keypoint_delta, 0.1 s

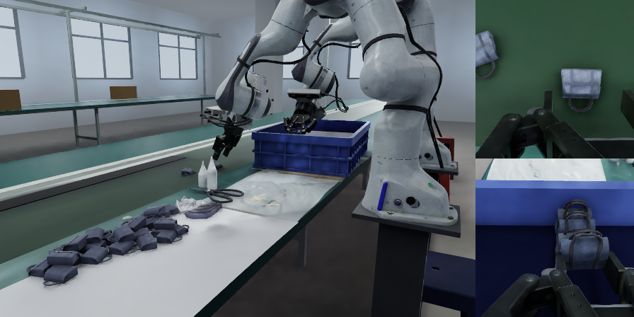R 224 209 1361, -36 57 -74, -90 0 44, 41. L -68 283 1322, -40 88 24, 52 0 86, 66. Camera 335, 0 22 98, 100 0 0

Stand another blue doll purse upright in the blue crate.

R500505498464499517536499482 L497504500500501496504502505
